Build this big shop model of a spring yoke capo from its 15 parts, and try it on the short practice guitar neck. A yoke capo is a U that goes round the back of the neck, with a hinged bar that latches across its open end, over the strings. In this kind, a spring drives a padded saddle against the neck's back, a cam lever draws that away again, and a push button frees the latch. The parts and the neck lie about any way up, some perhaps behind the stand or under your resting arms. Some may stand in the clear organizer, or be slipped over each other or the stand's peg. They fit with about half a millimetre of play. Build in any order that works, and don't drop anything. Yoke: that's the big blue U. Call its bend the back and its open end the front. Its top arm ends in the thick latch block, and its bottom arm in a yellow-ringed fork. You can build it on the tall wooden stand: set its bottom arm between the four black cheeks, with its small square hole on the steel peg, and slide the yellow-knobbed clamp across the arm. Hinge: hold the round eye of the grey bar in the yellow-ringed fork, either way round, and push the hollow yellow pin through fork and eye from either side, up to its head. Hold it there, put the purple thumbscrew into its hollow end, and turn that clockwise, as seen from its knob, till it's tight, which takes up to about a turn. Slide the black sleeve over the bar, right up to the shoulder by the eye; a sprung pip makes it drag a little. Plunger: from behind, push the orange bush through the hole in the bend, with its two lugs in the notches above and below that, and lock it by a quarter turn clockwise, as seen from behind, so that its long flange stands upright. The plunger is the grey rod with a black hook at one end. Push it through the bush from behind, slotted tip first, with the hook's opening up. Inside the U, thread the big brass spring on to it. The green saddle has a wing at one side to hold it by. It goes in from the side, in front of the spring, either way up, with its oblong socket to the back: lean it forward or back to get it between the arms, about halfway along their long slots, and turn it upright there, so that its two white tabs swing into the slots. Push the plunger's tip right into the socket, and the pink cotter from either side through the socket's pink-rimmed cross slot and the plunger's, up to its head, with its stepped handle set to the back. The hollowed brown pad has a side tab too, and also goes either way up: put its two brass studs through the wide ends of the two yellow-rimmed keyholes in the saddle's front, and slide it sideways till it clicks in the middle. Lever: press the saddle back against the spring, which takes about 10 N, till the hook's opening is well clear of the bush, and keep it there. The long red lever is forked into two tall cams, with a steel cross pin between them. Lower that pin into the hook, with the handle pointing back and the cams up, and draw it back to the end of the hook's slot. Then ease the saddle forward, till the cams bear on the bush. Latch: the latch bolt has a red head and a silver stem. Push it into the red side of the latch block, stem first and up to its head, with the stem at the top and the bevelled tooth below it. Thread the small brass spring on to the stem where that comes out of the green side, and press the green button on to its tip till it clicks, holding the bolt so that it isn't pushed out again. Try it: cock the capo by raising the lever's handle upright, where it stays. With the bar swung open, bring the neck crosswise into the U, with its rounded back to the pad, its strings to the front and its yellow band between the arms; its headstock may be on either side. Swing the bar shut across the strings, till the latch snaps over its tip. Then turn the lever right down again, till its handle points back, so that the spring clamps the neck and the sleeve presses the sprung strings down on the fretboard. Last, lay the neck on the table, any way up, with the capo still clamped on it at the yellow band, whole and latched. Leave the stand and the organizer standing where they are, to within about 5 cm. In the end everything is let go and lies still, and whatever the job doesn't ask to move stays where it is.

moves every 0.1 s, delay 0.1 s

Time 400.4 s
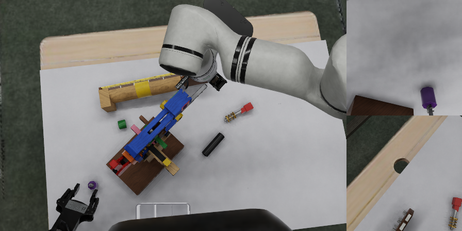C579 R524705312520596518573498431021e555610281 L452741251518571568403500526039e429636167

L503512501501493499500
L500515503501492500500
L503511502500494499500
L502506506500497500500
L500507507
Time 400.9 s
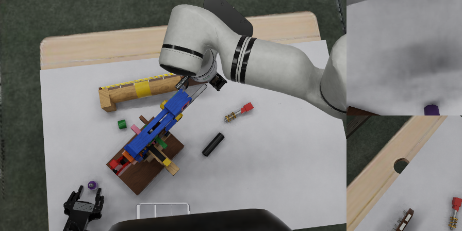C579 R524705312520596518573498431021e555610281 L453748251510571570401500513039e442642167

L502507507
L501504505
L501502505
L501503505
L501504506
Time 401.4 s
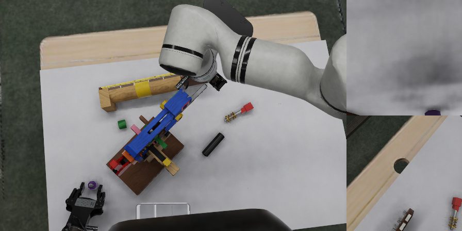C579 R524705312520596518573498431021e555610281 L453750253509571570401500512039e443644169

L501503506
L501503506
L501502504
L500500503
hold
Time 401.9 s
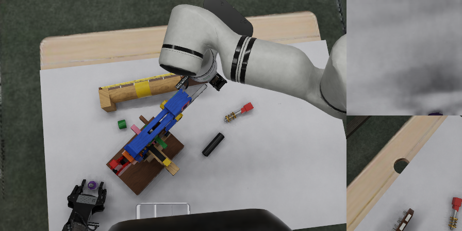C579 R524705312520596518573498431021e555610281 L453752255509571570401500512039e444645171

hold
hold
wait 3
L500500500500499500461
L500500500500499500461
L501500500500500499476
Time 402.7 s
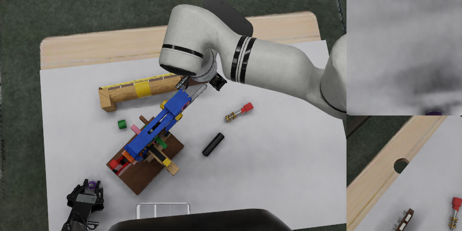C579 R524705312520596518573498431021e555610281 L453752255508571570401500512023e444646172

L501500500500500500480
L501500499500500500480
L501501499500500500480
L501493500
L501486500
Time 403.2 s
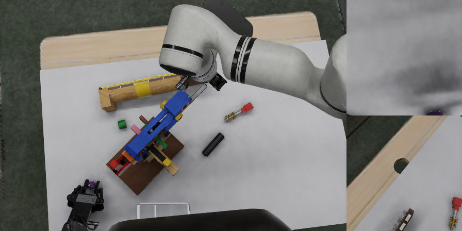C579 R524705312520596518573498431021e555610281 L453751255509571570401500512022e444645171

L501480498
L500479496
L500488496
L500498496
L501501497
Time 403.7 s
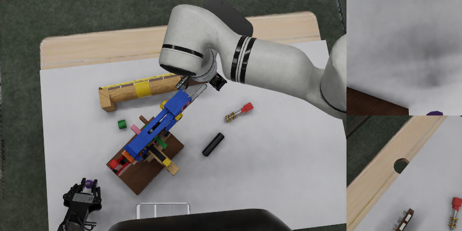C579 R524705312520596518573498431021e555610281 L453743256508570570401500512022e442641166

hold
hold
L503481507499501492490
L506462515499501483490
L506456520499502482490
L508459516498503482490
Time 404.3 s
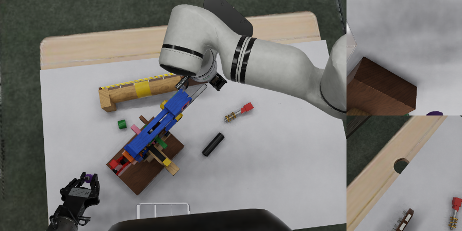C579 R524705312520596518573498431021e555610281 L455733260520569570402517511022e429636167

L510459518499503482490
L510460519499502482490
L512460520499502482490
L513460520499502482490
L514461521499502482490
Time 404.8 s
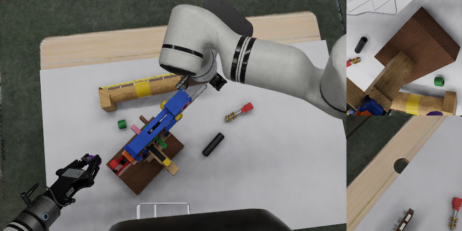C579 R524705312520596518573498431021e555610281 L461712269545559567415551512022e404624182

L516461521500502482490
L517461522500502482490e486486532
L517463521499502482490
L519464520501503483490
L520464521500502482490
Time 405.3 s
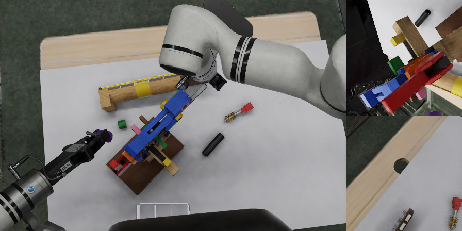C579 R524705312520596518573498431021e555610281 L470692280564542565438578511022e394616200

L522465521500502481490
L522466521500501481490
L526467521499501481490e506514515
L528468522499502481490e509519514
L518482512501501490490
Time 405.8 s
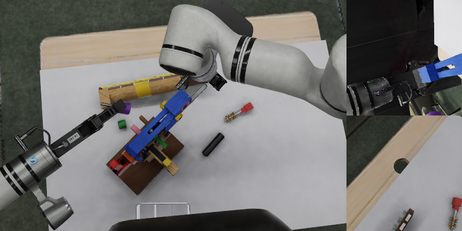C579 R524705312520596518573498431021e555610281 L481674291576519563469595509022e395618212

L507494503
hold
hold
hold
R499492495498503507515
